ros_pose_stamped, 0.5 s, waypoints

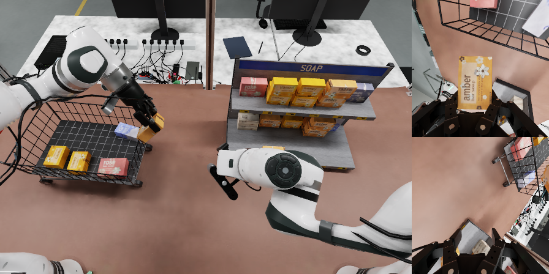R 351 -55 297, 47 26 -84, 59 62 52, 68. L 468 186 344, -29 -52 -80, 92 8 -39, 63. Camera -6 10 1011, 54 1 -84, 2 -100 0
right_pose: {position: {x: 0.3514, y: -0.0548, z: 0.2969}, orientation: {x: 0.374, y: 0.884, z: 0.220, w: 0.174}}
right_gripper: {position: 0.0679}
left_pose: {position: {x: 0.4678, y: 0.1859, z: 0.3436}, orientation: {x: 0.602, y: 0.734, z: -0.309, w: 0.056}}
left_gripper: {position: 0.0632}

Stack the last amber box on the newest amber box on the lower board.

right_pose: {position: {x: 0.3253, y: 0.0231, z: 0.3835}, orientation: {x: 0.224, y: 0.892, z: 0.255, w: 0.300}}
right_gripper: {position: 0.0682}
left_pose: {position: {x: 0.4572, y: 0.0907, z: 0.3497}, orientation: {x: 0.441, y: 0.805, z: -0.395, w: 0.016}}
left_gripper: {position: 0.0230}
